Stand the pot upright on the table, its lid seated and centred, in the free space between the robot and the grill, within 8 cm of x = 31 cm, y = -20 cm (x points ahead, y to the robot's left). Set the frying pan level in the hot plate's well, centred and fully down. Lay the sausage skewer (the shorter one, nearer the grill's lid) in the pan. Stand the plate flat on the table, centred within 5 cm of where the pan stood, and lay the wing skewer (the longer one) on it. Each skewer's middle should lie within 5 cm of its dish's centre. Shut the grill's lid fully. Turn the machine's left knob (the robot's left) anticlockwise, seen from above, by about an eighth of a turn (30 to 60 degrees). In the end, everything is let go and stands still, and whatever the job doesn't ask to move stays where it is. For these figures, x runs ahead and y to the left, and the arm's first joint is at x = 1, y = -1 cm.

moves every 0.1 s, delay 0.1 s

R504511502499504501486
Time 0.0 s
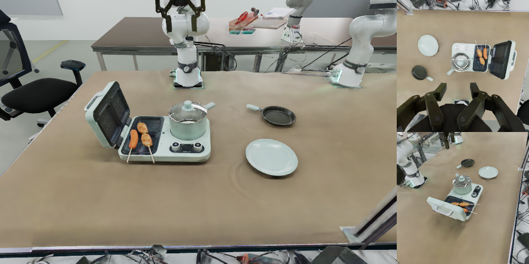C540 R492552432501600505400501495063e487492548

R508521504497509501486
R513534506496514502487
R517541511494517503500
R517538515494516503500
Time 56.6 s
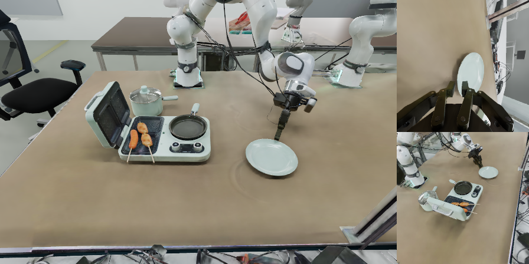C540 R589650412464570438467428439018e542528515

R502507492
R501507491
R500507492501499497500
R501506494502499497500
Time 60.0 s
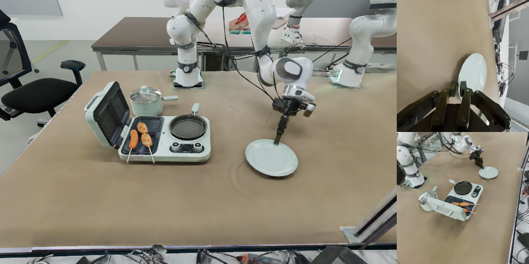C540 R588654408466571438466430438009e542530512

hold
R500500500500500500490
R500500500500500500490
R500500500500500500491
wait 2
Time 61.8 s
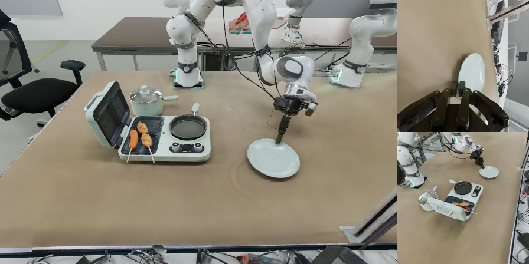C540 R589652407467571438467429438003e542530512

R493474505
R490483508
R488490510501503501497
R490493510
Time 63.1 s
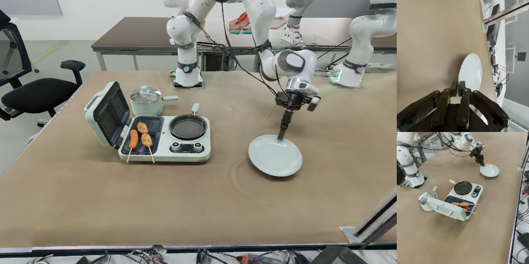C540 R589646407467571437466429438003e540527514

R496495506
R497498504
R499500501
hold
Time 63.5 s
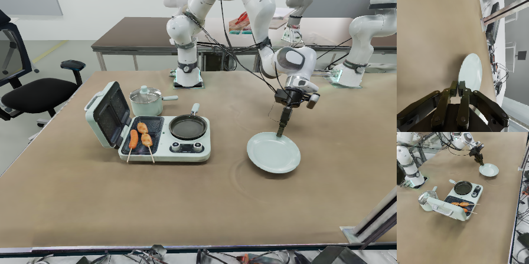C540 R588644408466571438466429438003e539525515

R500502499
R501502499
R501502499
R501502499
R501502498
R501502498
R501502498
R501502498
R505502510
R510502521499501501497
R514501534
R517500543497502501497
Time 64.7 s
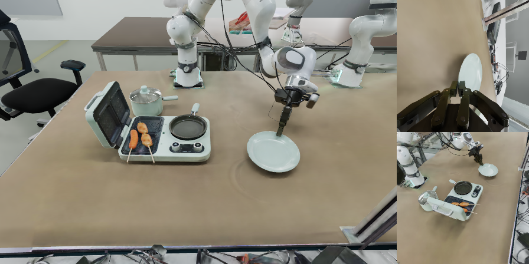C540 R589645411465571438466429438003e540524516

R517498546497502501497
R516497547497502500497
R515496546497502500497
R514496544497503500497
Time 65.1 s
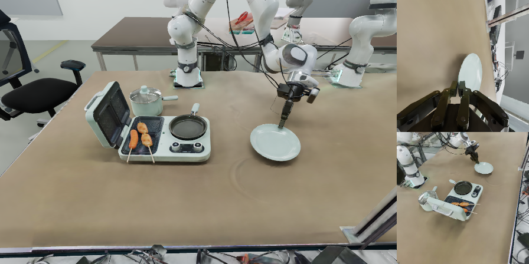C540 R595645425464569438467428439003e542523521

R508497530497502500497
R509497529497502500497
R510498531497502500497
R512499537497503500497
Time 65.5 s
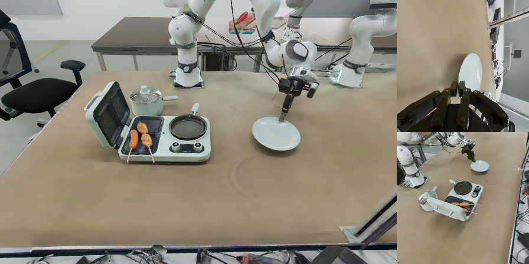C540 R599645436462567437468426441003e544522526

R510498529498502499497
R512498532497502499497
R512498533497502499497
R513498538497503500497
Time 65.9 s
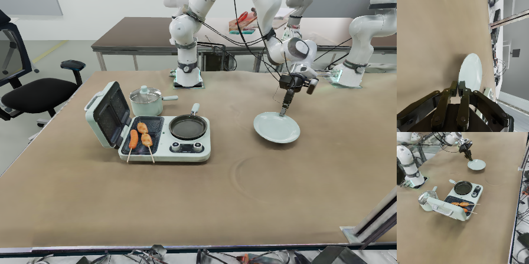C540 R603645447461566436467425442003e546521530

R515498542497503500497
R517498544496503500497
R519498543496503499497
R515498528496502499497
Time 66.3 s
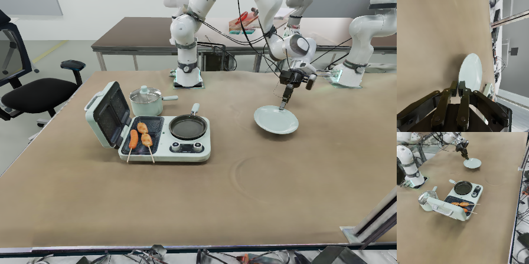C540 R607644461458565436467424444003e548521535

R516499526497502499497
R517500526497503499497
R518501527497503499497
R519507526496503499497
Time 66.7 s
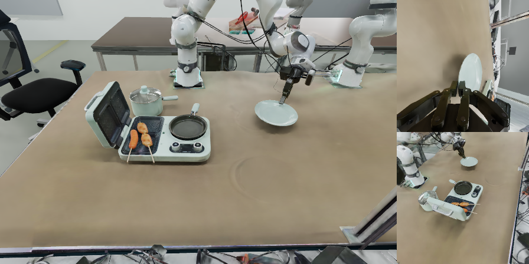C540 R610643471457564436468423445003e550521539

R518512522496502499497
R516516515497502499497
R513521507497502499497
R511522500498503499497
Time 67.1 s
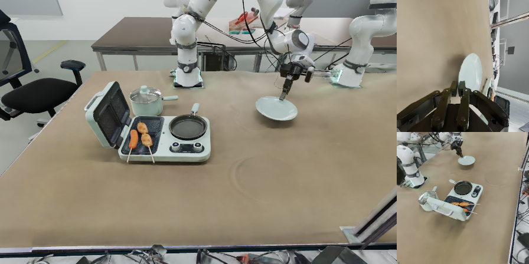C540 R613644480457562435468422447003e552523542

R510521496498503499497
R510520495498502499497
R509518496498502499497
R509518496498502499497
